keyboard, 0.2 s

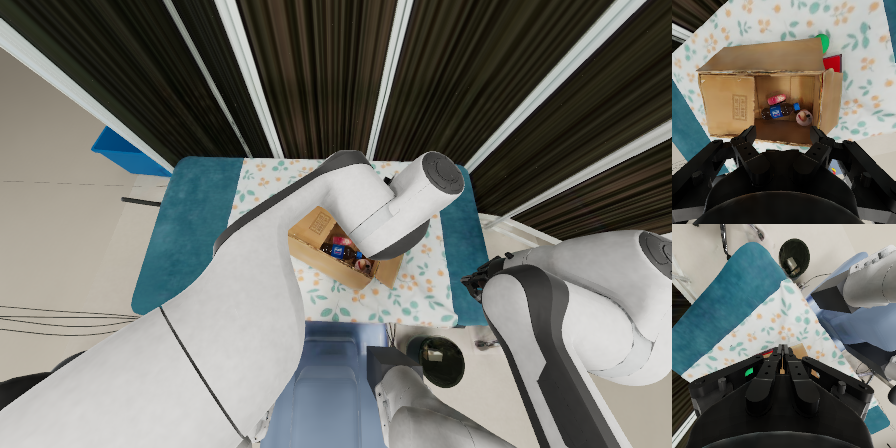R 343 550 60, -7 100 4, -69 -2 -72, 1. L 92 558 194, -17 98 8, 88 19 -44, 85. Camera 842, 1 93 36, 100 -1 0

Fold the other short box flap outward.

R> x1 L> a23 f6 w12 i2 j3 x1
